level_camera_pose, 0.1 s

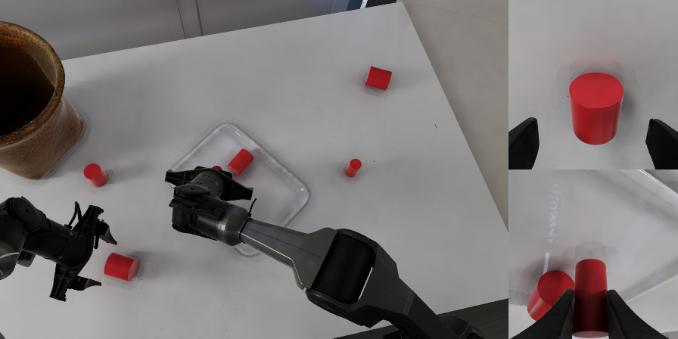R -79 846 311, 9 83 55, -98 -4 22, 23. L -284 831 138, 30 95 -9, 28 0 96, 76. Camera 901, 0 93 36, 100 0 0
R480711328509583555402496522023 L429708285530595491528500596076

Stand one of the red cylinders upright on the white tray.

R482711328512582556403499523000 L430708285532594491527500596075
